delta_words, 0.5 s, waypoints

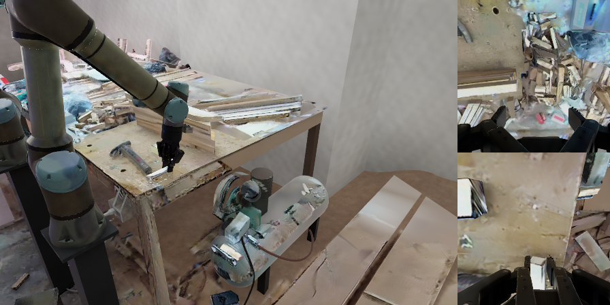R -231 621 1028, -17 97 -18, 74 0 -67, 26. L -661 219 1446, 33 87 36, -71 -2 70, 88. Camera 649, 0 48 88, 100 0 0

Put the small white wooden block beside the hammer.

R down 8 open 18
